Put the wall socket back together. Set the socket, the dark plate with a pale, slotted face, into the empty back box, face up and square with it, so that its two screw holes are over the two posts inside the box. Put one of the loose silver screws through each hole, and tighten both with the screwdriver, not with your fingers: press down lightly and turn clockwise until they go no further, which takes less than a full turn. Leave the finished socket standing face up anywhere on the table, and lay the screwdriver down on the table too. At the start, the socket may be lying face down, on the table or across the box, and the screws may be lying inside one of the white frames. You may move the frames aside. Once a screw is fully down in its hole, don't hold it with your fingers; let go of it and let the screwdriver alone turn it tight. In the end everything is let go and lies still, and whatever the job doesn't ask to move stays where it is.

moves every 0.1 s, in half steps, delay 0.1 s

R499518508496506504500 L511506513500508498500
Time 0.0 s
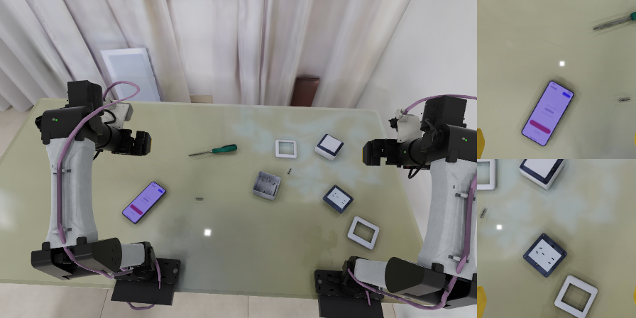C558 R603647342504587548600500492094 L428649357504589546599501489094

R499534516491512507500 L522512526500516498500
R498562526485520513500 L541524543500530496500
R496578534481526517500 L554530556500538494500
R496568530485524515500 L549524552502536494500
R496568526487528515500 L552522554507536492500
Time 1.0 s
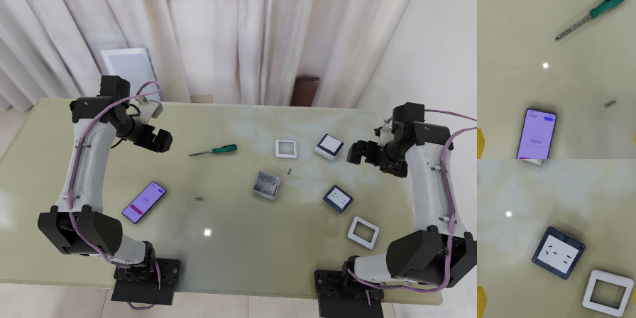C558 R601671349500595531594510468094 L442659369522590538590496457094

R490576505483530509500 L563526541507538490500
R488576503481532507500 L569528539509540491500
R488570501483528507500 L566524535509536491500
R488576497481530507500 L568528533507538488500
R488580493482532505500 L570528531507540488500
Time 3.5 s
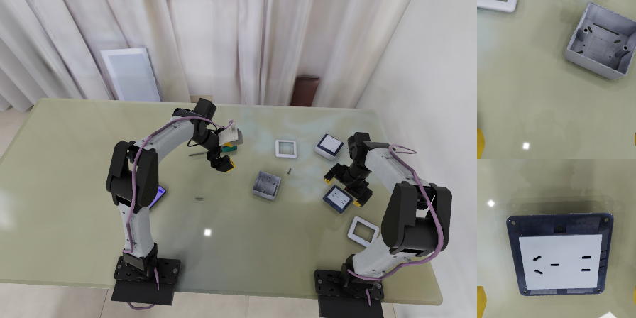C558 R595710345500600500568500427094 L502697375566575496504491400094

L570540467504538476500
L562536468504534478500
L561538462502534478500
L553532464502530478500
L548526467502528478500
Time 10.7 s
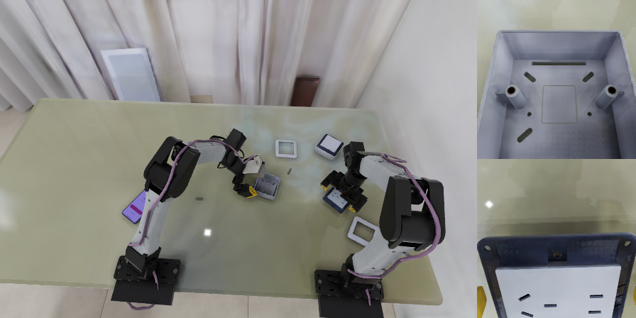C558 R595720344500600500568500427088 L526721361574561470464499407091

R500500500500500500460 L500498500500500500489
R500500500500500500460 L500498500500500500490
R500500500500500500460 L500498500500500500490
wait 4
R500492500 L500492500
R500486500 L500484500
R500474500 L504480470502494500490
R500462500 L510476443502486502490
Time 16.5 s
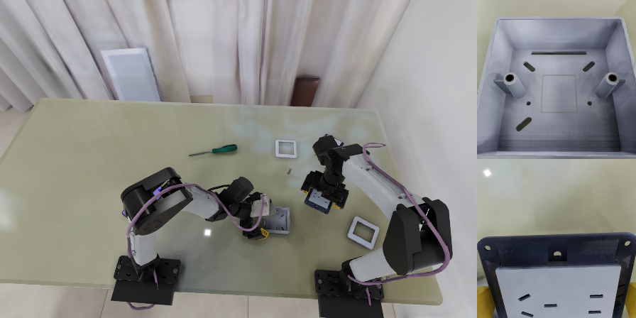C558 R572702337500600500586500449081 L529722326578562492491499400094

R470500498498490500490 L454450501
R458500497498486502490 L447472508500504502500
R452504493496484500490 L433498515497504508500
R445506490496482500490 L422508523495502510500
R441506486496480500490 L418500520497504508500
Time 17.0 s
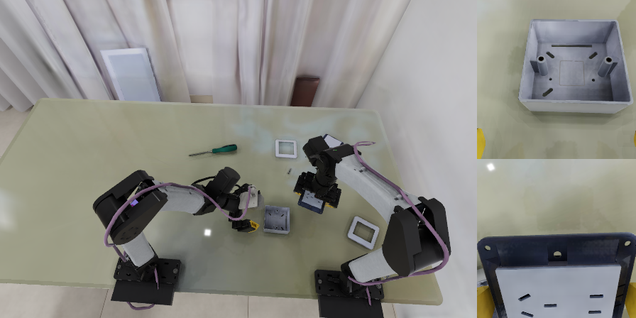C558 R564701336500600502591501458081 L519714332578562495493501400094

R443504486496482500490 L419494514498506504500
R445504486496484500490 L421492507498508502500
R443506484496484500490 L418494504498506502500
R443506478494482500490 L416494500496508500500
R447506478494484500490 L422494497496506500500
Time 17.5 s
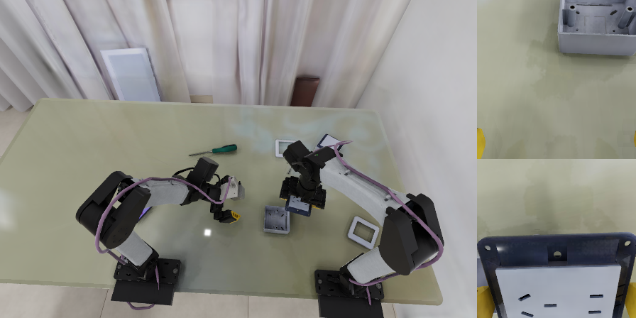C558 R553701333500600502596501471081 L504713339577564498496501400094

R448506476496482500490 L420496498496506500500
R446506470494482500490 L420500496496508502500
R448508470494482498490 L424500497496508502500
R456508475494486498490 L426500501496508500500
R466508476494490498490 L427498507498510498500
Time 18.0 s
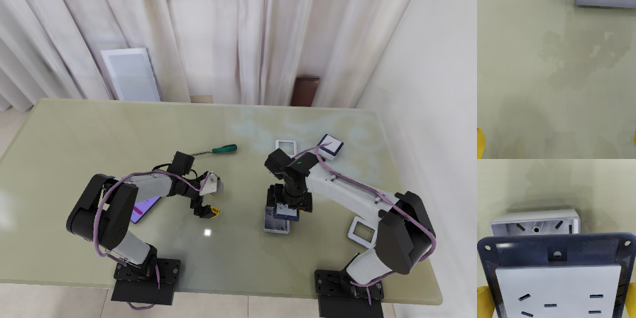C558 R542701329499600502599501485081 L487714344576565500499501400094

R473506478494492498490 L433498509496508498500
R483506485496496498490 L436502502494508498500
R491506491 L444502492492510495500
R496508494 L451500491492508493500
R498508496 L459498489493508491500
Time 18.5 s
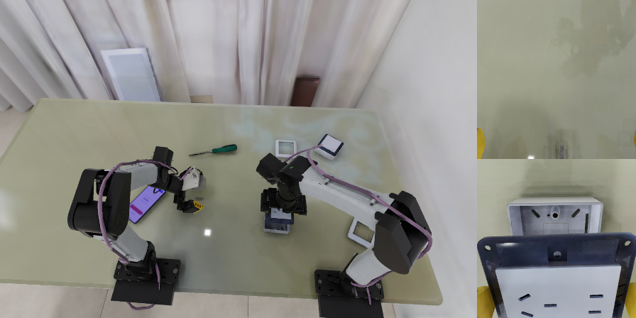C558 R538701326499600502599501489081 L472715349575566501500502400094

R498508496 L471496486493508491500
R498508494 L479498484493506491500
R498506496 L487500485493504491500
R498502496 L489500485493502491500
L489500487493502491500
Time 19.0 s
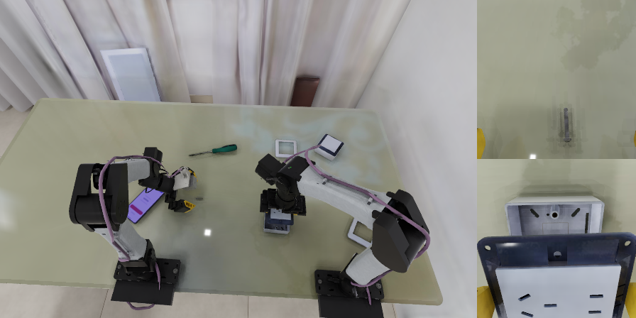C558 R537702326500600501599500489081 L466716350575566500498503400094

L491500489493502491500
L491502489491500489500
L493500489491500489500
L497496490493500491500
L503492490493502491500
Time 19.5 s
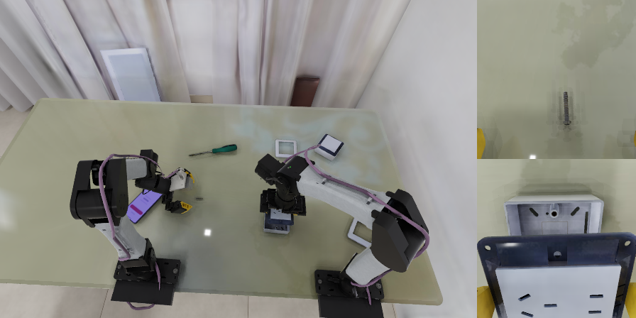C558 R538702326501600500599499489081 L463718350576565500498503400094

L505490490492502493500
L505490488490500493500
L505490488490500493500
L505490486490500493500
L505492488490500493500
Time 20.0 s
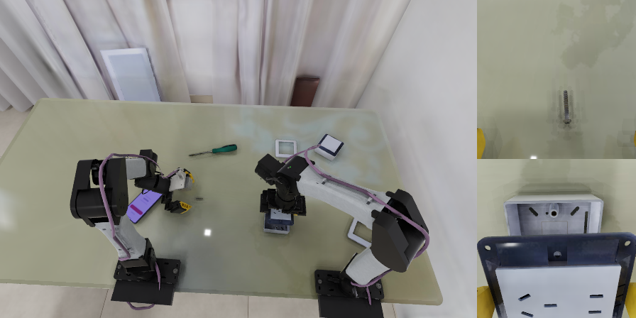C558 R538702326501600500599499489081 L463718350577564500497503400094

L503496492492498495500
L502498496
hold
hold
hold
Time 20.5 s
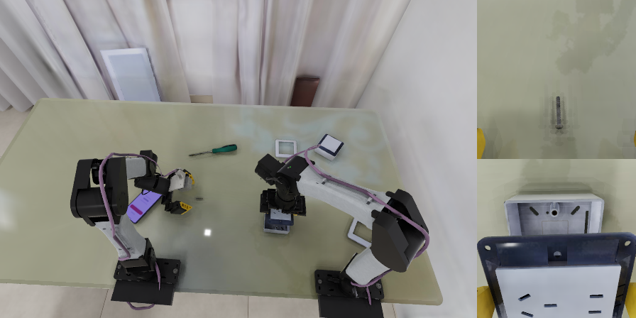C558 R537702325500600500599500489081 L463717349578562498497500400094

hold
R498520502 L500500500500500500460
R496536502498502502490 L500500500500500500460
R496546502498504502490 L500500500500500500460
R500550498 L500500500500500500470
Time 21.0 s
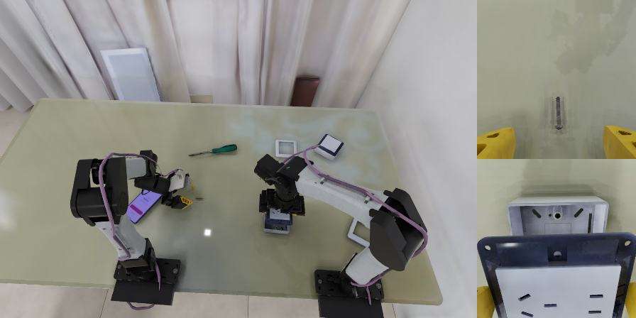C558 R537704326500600500599500489081 L463717349578562498497500400050

R502544498 L500500500500500500479
R502538500 L500500500500500500493
R502528500
R502528500
R504528498
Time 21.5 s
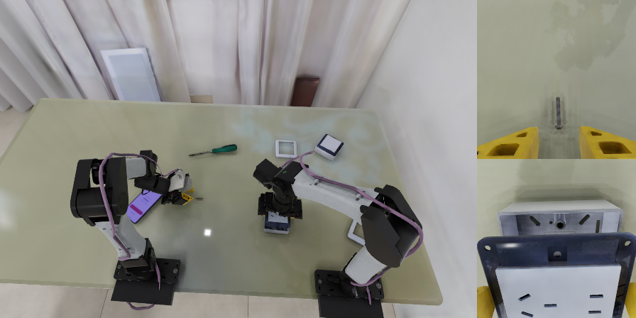C558 R536709326499600499599500488081 L463717349578562498497500400025

R506530496
R506528496
R506528496
R506522496
R508518495
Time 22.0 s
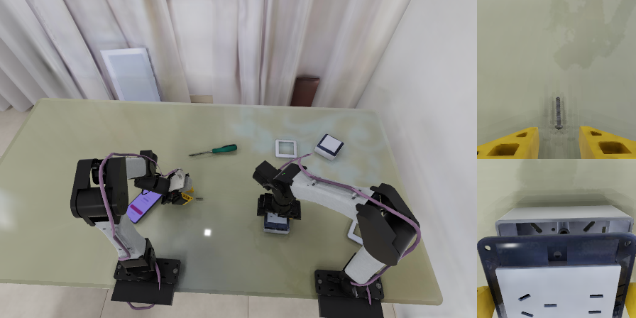C558 R536712326499600499599501488081 L463717349578562498497500400025

R508514495
R508514495
R508514495
R509514493
R508510495
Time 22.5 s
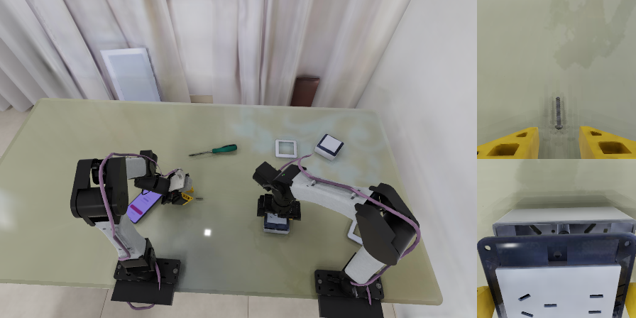C558 R536714326499600499599501488081 L463717349578562498497500400025

R504506498
hold
hold
hold
hold
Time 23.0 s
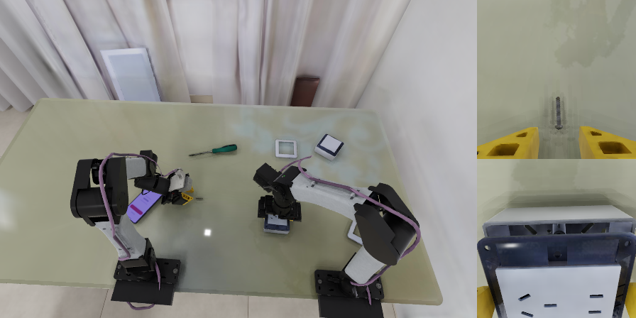C558 R537715326499600499599500488081 L463717349578562498497500400025

hold
R502502500
R502506502
R502508502
R502510500
R502508502
R500504502
R498502504
hold
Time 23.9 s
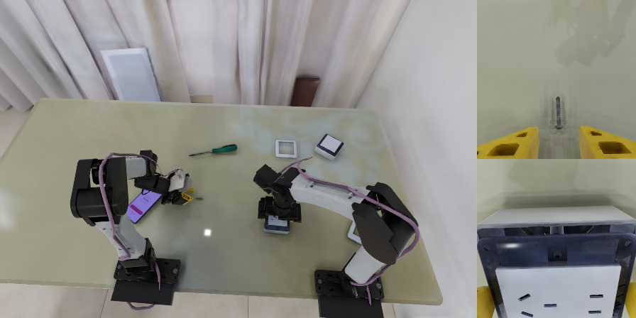C558 R537716325500600499599500488081 L463717349578562498497500400025

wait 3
R500498504
R502496504
R502496504
R500498504
hold
hold
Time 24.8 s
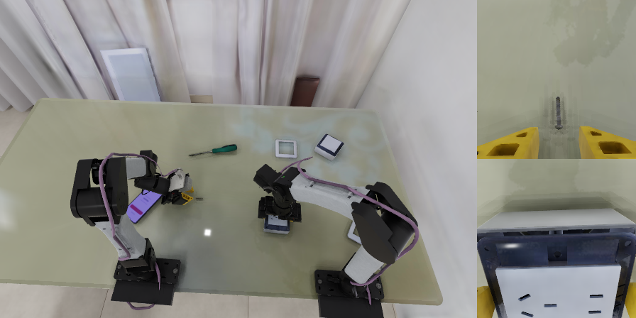C558 R537716326500600499599500487081 L463717349579562498497500400025

hold
hold
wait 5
R500498502502502500514
R500498500502502500513
R500498500502502500512
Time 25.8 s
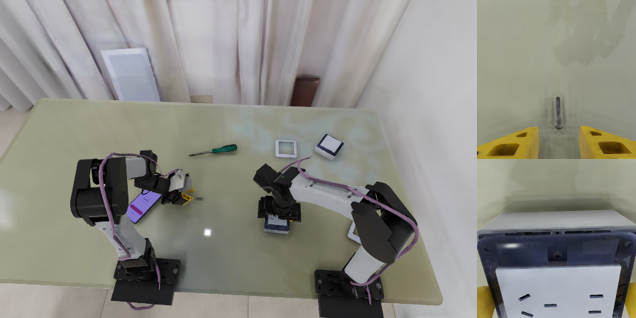C558 R537716326500600499599500488087 L463717349579562498497500400025

hold
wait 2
R500490500
R500482500
R500464500
R502448500
